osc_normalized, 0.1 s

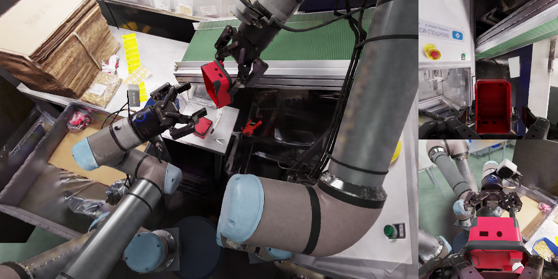R 365 -57 596, -24 55 -80, 92 39 0, 80. L 340 5 573, 39 -91 14, 92 39 0, 88. Camera 8 -3 998, 44 -2 -90, -8 -100 -2

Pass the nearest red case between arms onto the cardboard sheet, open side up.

[0.000, 0.000, 0.000, 0.000, 0.000, 0.000, 0.09, 0.008, -0.023, 0.002, 0.000, 0.000, 0.000, -1.00]
